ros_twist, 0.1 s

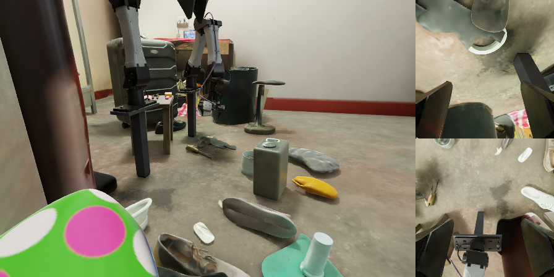R 270 -317 609, 47 1 -88, 1 -100 -1, 87. L 167 156 184, -15 -1 -99, -97 -19 15, 86. Camera 545 -1024 490, -30 89 -34, 95 32 0

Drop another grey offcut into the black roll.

right_twist: {linear: {x: 0.000, y: 0.000, z: 0.000}, angular: {x: 0.00, y: 0.00, z: 0.00}}
right_gripper: {position: 0.087}
left_twist: {linear: {x: -0.013, y: -0.024, z: -0.073}, angular: {x: -0.01, y: -0.01, z: -0.03}}
left_gripper: {position: 0.087}
